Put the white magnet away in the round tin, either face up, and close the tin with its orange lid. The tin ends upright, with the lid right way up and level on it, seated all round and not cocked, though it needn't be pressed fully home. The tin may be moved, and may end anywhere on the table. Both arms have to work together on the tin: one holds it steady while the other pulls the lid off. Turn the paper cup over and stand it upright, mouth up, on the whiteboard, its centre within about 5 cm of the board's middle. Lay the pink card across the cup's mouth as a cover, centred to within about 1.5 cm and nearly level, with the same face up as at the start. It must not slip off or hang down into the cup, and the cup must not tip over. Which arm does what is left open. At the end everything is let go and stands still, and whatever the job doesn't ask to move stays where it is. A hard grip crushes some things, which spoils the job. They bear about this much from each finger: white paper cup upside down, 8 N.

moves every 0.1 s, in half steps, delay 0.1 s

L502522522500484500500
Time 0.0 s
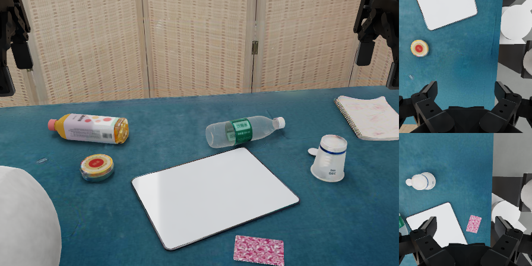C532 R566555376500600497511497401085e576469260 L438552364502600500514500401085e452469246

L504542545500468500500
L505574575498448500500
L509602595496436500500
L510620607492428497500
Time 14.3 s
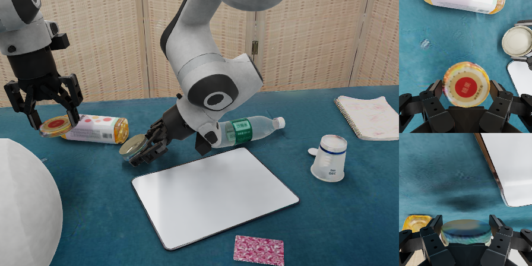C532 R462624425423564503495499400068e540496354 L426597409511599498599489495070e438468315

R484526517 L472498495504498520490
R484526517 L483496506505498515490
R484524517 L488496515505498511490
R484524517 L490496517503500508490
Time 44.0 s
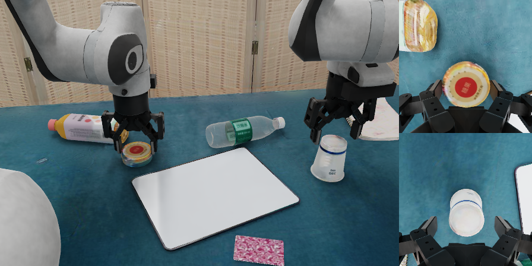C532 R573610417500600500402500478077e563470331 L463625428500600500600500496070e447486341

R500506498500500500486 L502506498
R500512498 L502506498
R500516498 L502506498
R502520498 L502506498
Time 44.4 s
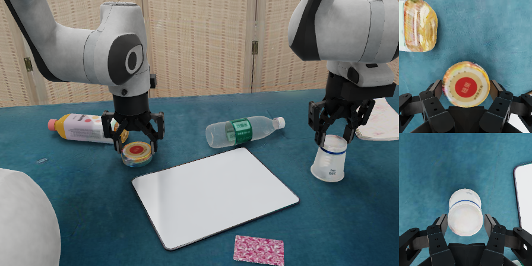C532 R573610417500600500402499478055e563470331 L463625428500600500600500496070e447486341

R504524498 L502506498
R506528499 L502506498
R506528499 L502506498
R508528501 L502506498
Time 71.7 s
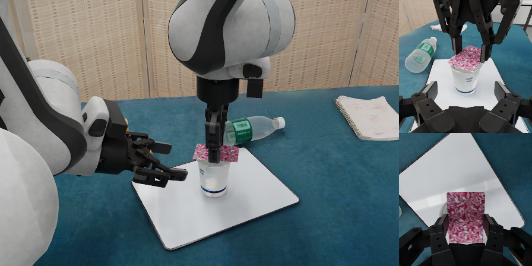C532 R508603397500600498485498401051e558467322 L491606392584541535539500408085e433473322

R492504515
R492504515
R492502515
R492502515
R492502515
R492502515
R492502515
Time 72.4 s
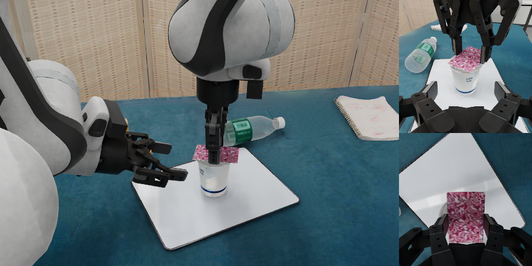C532 R508604397500600498485498401051e558467322 L491606392584541535539500408085e433473322

R493504513
R491504509
R491502505
R494502503
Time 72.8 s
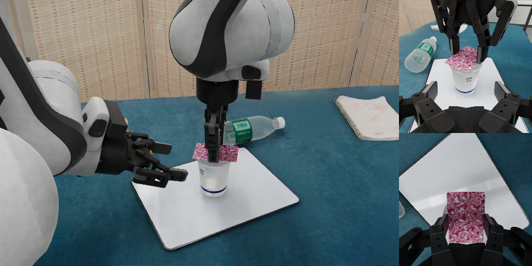C532 R508604399500600500484500401051e558467323 L491606392584541535539500408085e433473322

R496500504
R496500502
R496498502
R496498502
R496498502
R496498502
R496498502
R496500502
hold
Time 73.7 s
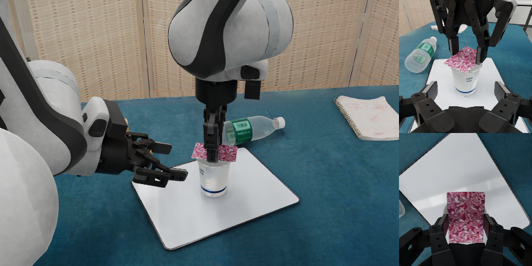C532 R508604399500600500484500401051e557467323 L491606392584541535539500408085e433473322

hold
hold
hold
R500500500500500500521
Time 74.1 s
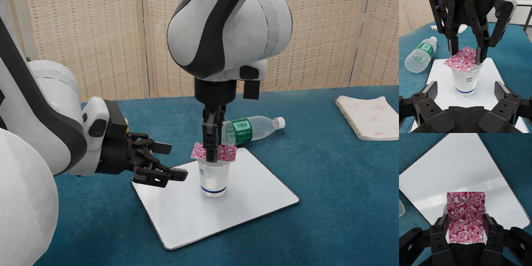C532 R507604399500600500484500401051e557467323 L491606392584541535539500408085e433473322

R500500500500500500521
R500500500500500500521
R500500500500500500517
hold
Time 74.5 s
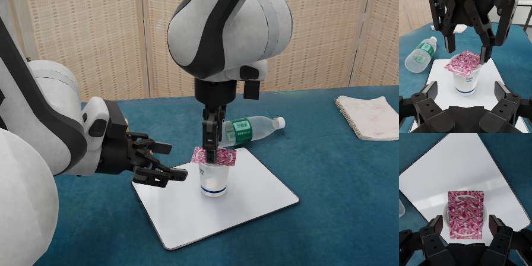C532 R507604399500600500484500401070e557467323 L491606392584541535539500408085e433473322

hold
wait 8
R500466500
R500434500
R516404500
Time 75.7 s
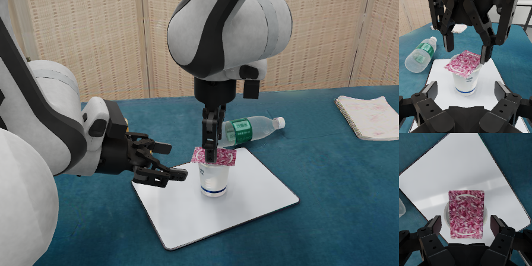C532 R507603400500600500484500401073e558467323 L491606392584541535539500408085e433473322

R535382495
R553388491
R564406486
R558434482496498504500
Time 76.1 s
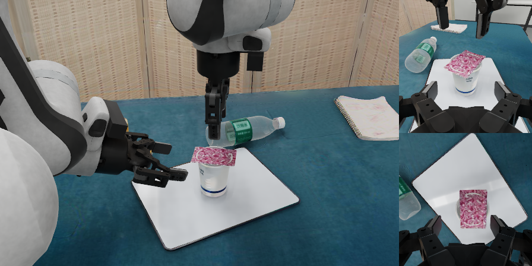C532 R510591403502600502483502402073e560465317 L491606392584541535539500408085e433473322

R549458477495496506500
R533478471493496505500
R519488466493496505500
R512490463493496505500
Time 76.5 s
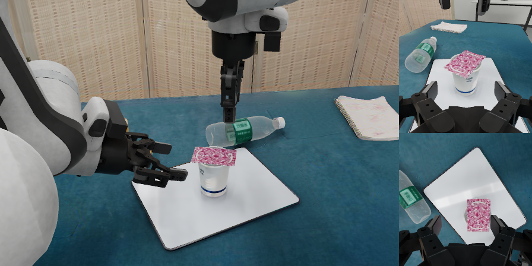C532 R516585405503600503483503402073e563463313 L491606392584541535539500408085e433473322

R509490465493496505500
R509488467493496505500
R507488467495496506500
R507488467495496508500
R507486467495496508500
R507486467495496508500
R507486469495496506500
R507486469495496506500
R507486469495496506500
R507486469495496506500
R507486469495496506500
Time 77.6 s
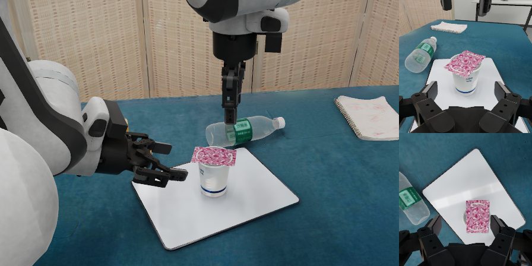C532 R516586404503600502483502402073e563463312 L491606392584541535539500408085e433473322

R509486471495498506500
R508488477
R505492486
R501496492
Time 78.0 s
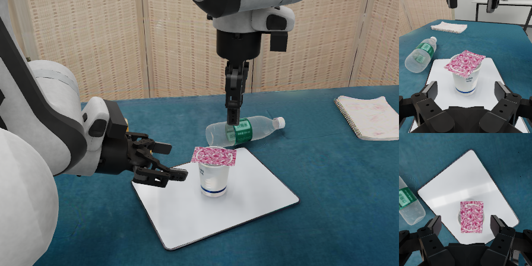C532 R517584401501600500484500401073e564463310 L491606392584541535539500408085e433473322

R498500496
hold
hold
hold
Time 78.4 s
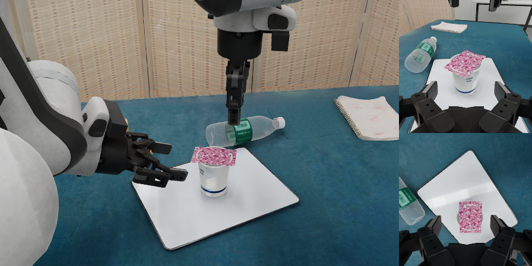C532 R517584401500600500484500401073e564462309 L491606392584541535539500408085e433473322

hold
hold
hold
hold
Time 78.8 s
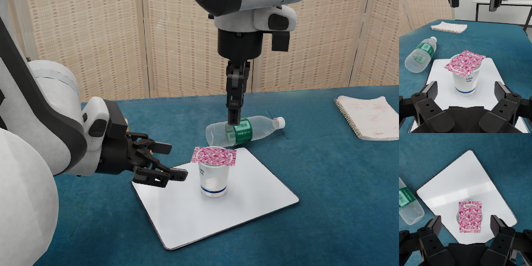C532 R517584401500600500484500401073e564462309 L491606392584541535539500408085e433473322

hold
hold
hold
hold
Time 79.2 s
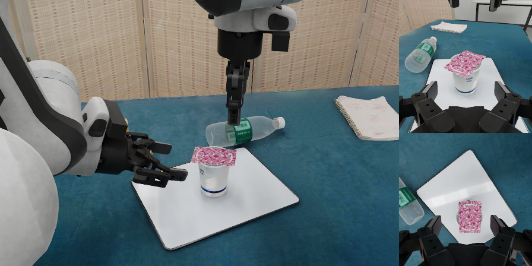C532 R517584400500600500484500401073e564462309 L491606392584541535539500408085e433473322

hold
hold
hold
hold
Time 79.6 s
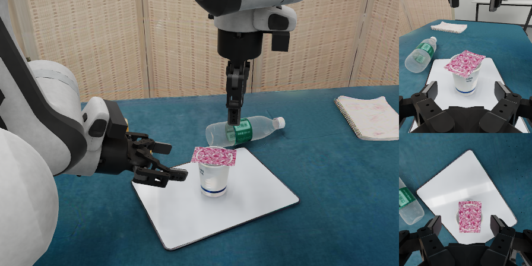C532 R517584400500600500484500401073e564462309 L491606392584541535539500408085e433473322

hold
hold
hold
hold
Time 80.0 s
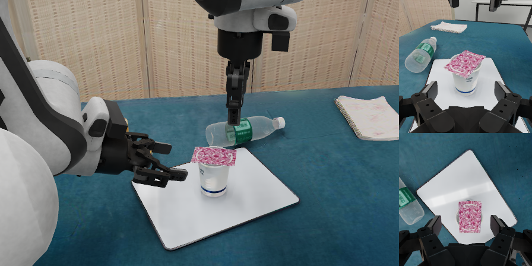C532 R517584400500600500484500401073e564462309 L491606392584541535539500408085e433473322

done
